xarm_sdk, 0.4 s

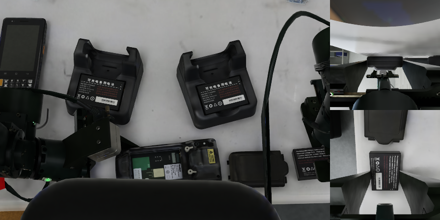R 393 -209 19, 0 0 -100, 99 12 0, 46. L 375 62 15, 11 -89 -45, 99 12 1, 68. Camera -9 4 849, 50 1 -87, 2 -100 0
right.set_servo_cartesian([393.4, -209.3, 19.3, -179.8, 0.0, 97.0])
right.set_gripper_position(464)
left.set_servo_cartesian([374.6, 61.8, 14.7, 179.2, 63.5, 96.3])
left.set_gripper_position(686)

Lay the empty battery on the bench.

right.set_servo_cartesian([394.8, -209.6, 21.2, -180.0, 0.0, 97.5])
right.set_gripper_position(599)
left.set_servo_cartesian([374.8, 62.0, 14.8, 179.4, 63.6, 96.4])
left.set_gripper_position(272)
